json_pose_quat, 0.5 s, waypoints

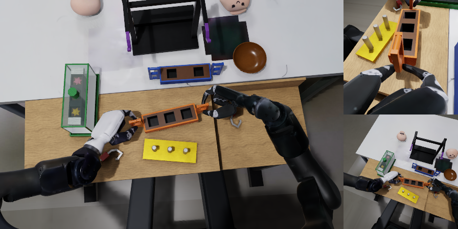R 457 -87 74, -30 77 -57, 95 31 -8, 7, tips -3 100 166, -3 128 181, -15 93 120, -33 96 122, -55 97 120. L 427 108 70, -3 -70 -71, 99 -13 8, 9, tips 0 115 157, 0 149 166, 8 104 106, 27 105 107, 46 109 109. Camera 223 20 1014, 23 -2 -97, -7 -100 0
{"right": {"position": [0.457, -0.087, 0.074], "rotation": [0.398, -0.535, -0.705, -0.243], "gripper": 0.007, "thumb": [-0.003, 0.100, 0.166], "index": [-0.003, 0.128, 0.181], "middle": [-0.015, 0.093, 0.120], "ring": [-0.033, 0.096, 0.122], "little": [-0.055, 0.097, 0.120]}, "left": {"position": [0.427, 0.108, 0.070], "rotation": [0.277, 0.705, 0.601, -0.258], "gripper": 0.009, "thumb": [0.000, 0.115, 0.157], "index": [0.000, 0.149, 0.166], "middle": [0.008, 0.104, 0.106], "ring": [0.027, 0.105, 0.107], "little": [0.046, 0.109, 0.109]}}

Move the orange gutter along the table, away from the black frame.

{"right": {"position": [0.451, -0.036, 0.078], "rotation": [0.346, -0.479, -0.790, -0.166], "gripper": 0.000}, "left": {"position": [0.380, 0.149, 0.078], "rotation": [0.329, 0.627, 0.656, -0.260], "gripper": 0.000}}
